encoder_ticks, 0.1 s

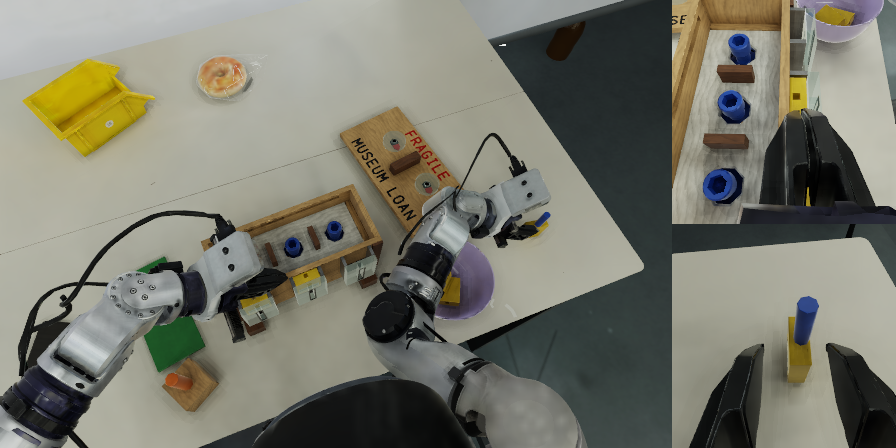R joints -68 12 -80 11 -27 23 -54, 261 -380 60, -13 -85 -50, -99 14 1, 36. L joints -77 72 -65 -17 -67 27 -40, 270 20 150, 5 -82 -57, -100 -6 0, 0. Camera 82 8 688, 40 -14 -91, -34 -94 0
1278,2183,1140,2172,1740,2306,1438,36,1177,2862,1309,1854,1291,2352,1597,0

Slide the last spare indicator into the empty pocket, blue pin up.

1301,2138,1123,2238,1764,2270,1442,36,1177,2862,1309,1854,1291,2352,1597,0
